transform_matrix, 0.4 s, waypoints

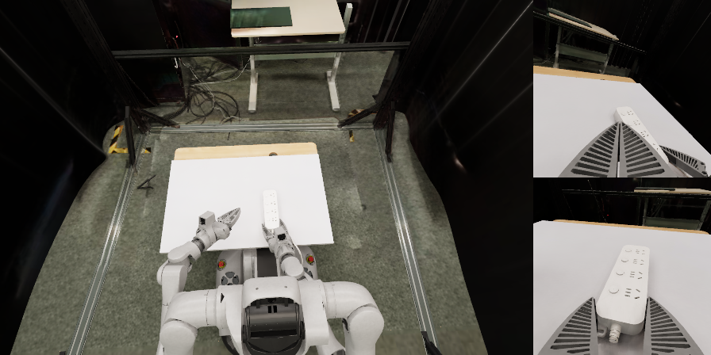R 396 -34 23, 82 20 -54, 24 -97 0, 75. L 421 113 143, 71 -59 -40, -46 -81 37, 0. Camera -83 10 1294, 50 -2 -87, -6 -100 -1
right matrix: 0.522 0.237 0.819 0.396 0.127 -0.971 0.200 -0.034 0.843 0.000 -0.538 0.023; gripper: 0.075
left matrix: 0.541 -0.458 0.705 0.421 0.080 -0.807 -0.585 0.113 0.837 0.373 -0.400 0.143; gripper: 0.000

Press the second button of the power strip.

right matrix: 0.525 0.214 0.824 0.396 0.118 -0.977 0.178 -0.037 0.843 0.004 -0.538 0.020; gripper: 0.060
left matrix: 0.579 -0.652 0.490 0.445 -0.095 -0.651 -0.753 0.041 0.810 0.389 -0.439 0.107
